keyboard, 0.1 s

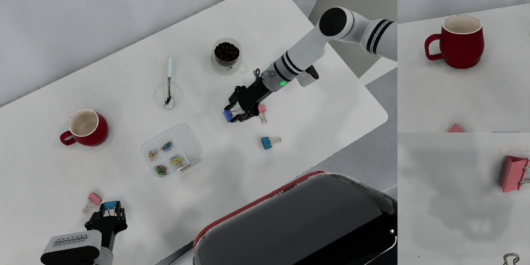R 91 741 304, -55 80 -24, 40 0 -91, 31. L -212 741 55, -10 71 70, 99 0 14, 31. Camera 806, 0 95 32, 100 0 0

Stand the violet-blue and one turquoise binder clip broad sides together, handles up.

R> f1 k6 e9 l3 x30 L> d1 r1 w1 i1 q7 l8 x31
